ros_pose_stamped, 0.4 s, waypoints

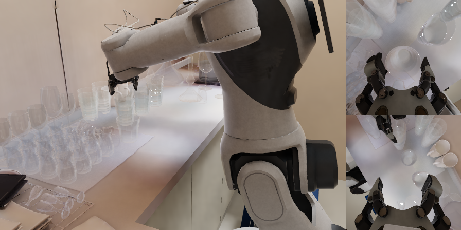R 444 -306 251, 32 56 -77, 87 -49 0, 108. L 524 -118 145, 37 -34 -86, -69 -72 -1, 94. Camera -185 946 509, 39 -85 -35, -91 -41 -1
right_pose: {position: {x: 0.4445, y: -0.3065, z: 0.2507}, orientation: {x: -0.810, y: -0.476, z: -0.296, w: 0.173}}
right_gripper: {position: 0.1076}
left_pose: {position: {x: 0.5238, y: -0.1176, z: 0.1448}, orientation: {x: 0.896, y: -0.360, z: 0.243, w: 0.095}}
left_gripper: {position: 0.0936}

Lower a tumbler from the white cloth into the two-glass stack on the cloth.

right_pose: {position: {x: 0.4444, y: -0.3066, z: 0.2505}, orientation: {x: -0.809, y: -0.477, z: -0.297, w: 0.173}}
right_gripper: {position: 0.1089}
left_pose: {position: {x: 0.5224, y: -0.1182, z: 0.1370}, orientation: {x: 0.896, y: -0.360, z: 0.242, w: 0.098}}
left_gripper: {position: 0.1089}
